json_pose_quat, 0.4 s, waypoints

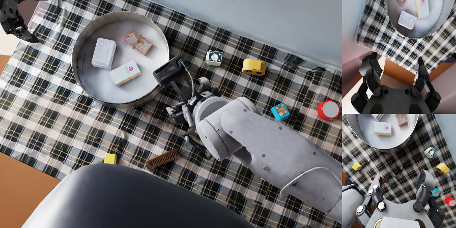R 386 48 156, 26 43 -86, 86 -51 1, 96. L 400 447 193, 22 -30 -93, -82 -57 -1, 94. Camera 193 -1 999, 17 8 -98, 42 -91 0
{"right": {"position": [0.386, 0.048, 0.156], "rotation": [0.126, -0.839, -0.477, -0.228], "gripper": 0.096}, "left": {"position": [0.400, 0.447, 0.193], "rotation": [0.085, 0.870, -0.454, 0.169], "gripper": 0.094}}

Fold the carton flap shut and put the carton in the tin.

{"right": {"position": [0.372, -0.044, 0.171], "rotation": [0.123, -0.840, -0.483, -0.212], "gripper": 0.095}, "left": {"gripper": 0.093}}
